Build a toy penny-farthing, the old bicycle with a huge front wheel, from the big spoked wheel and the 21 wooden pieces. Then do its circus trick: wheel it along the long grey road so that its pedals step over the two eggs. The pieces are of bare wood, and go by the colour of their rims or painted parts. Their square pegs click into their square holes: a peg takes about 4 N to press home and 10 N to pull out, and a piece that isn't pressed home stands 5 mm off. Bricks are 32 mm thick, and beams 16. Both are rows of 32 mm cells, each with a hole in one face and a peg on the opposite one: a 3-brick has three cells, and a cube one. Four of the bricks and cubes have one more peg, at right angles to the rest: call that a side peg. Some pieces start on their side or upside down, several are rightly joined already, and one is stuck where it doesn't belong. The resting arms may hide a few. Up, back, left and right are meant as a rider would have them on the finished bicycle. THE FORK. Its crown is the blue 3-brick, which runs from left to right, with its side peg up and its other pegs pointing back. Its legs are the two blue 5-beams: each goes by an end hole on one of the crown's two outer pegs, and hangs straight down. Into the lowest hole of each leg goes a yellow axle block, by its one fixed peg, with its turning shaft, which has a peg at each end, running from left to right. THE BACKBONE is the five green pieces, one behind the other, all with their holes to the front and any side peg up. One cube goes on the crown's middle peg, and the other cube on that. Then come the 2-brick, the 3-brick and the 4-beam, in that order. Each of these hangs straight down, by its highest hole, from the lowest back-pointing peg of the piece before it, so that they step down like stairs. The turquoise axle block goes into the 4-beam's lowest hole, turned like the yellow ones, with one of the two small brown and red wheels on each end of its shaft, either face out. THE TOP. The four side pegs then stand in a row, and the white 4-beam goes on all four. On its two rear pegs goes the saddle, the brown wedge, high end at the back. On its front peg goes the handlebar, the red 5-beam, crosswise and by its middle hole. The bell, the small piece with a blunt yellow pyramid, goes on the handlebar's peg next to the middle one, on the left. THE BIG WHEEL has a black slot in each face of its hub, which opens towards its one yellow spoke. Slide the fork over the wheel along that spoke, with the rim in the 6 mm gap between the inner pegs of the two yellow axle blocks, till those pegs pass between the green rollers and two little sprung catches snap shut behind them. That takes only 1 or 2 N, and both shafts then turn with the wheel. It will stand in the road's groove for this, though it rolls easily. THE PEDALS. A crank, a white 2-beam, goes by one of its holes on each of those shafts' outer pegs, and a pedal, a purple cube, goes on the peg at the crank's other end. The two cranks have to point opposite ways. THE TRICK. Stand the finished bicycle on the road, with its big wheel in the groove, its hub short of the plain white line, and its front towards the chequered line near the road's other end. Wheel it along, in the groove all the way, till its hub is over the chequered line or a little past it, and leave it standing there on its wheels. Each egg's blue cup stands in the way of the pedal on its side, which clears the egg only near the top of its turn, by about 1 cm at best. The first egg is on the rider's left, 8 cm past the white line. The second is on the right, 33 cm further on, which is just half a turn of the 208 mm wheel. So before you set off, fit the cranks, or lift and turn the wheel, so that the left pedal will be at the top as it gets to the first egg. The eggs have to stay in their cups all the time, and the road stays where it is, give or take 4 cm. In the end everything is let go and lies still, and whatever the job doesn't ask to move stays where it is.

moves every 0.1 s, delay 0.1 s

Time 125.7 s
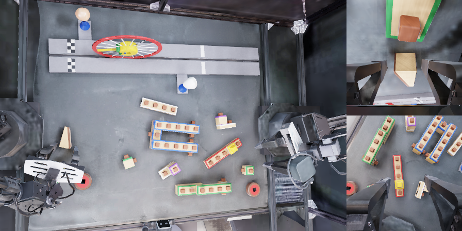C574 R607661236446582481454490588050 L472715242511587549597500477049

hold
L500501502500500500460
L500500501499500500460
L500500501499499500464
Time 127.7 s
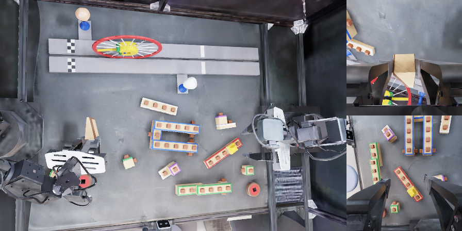C574 R591657245454588486514523596050 L495692249537582544592461496031

R467489526481533493500 L570454510499495474490
R466488527480533494500 L570454510500496475490
R466487528479533495500 L570454510501497476490
R465486529479533495500 L569454510501498478490
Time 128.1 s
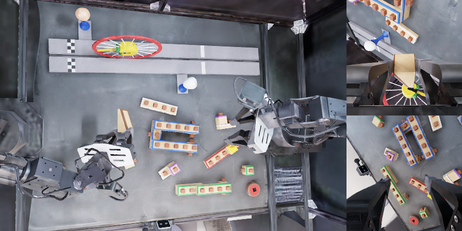C574 R580654253457589484551538577050 L515680254554570547579439502031

R464485529479532496500 L569454510502498478490
R464486529479531496500 L562458508502499480490
R464486529478530496500 L554462506502500483490
R466489526480525497500 L543469504501501487490
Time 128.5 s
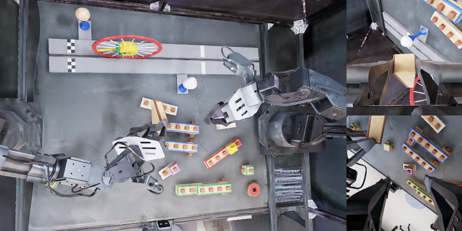C574 R564651264456587479581549532050 L539665260568553551560420502031

R470490522483522498500 L536472503501501489490
R478498512490513500500 L522480501500501492490
R485504504495507501500 L513487498500501495490
R492502499498503501500 L508489497499501496490
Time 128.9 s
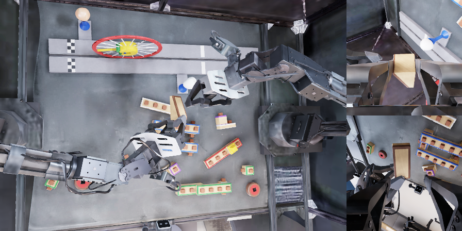C574 R554651270454585474588548503050 L548660262573546551553415500031

R498498499 L506491497499500497490
R501495498 L505490498499500497490
R501493498 L505490498499500497490
R501493498 L504492498
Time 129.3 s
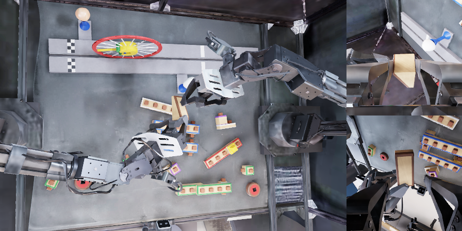C574 R552653270454585474588548501050 L549659262573545551552415500031

R501493498 L503495498
R502494498 L501497499
R502495498
R502495498
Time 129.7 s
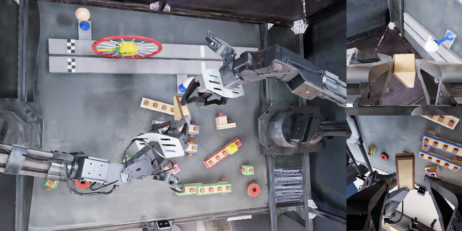C574 R552653270454585474588548500050 L550658262574544551551414500031

R501497498
R501498499
hold
hold
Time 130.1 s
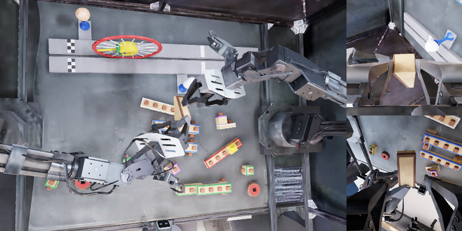C574 R552651270453584474587549501050 L550658262574544551551414500031

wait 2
R496509498
R491517496500499501500
R488522494
R488526494499498499500
R493521497
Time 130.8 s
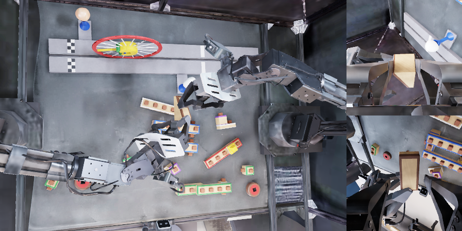C574 R550654268451583474586551501050 L550657262574544551551414500031

R497514500
R499510500
R499508500
R499508500
R499508501
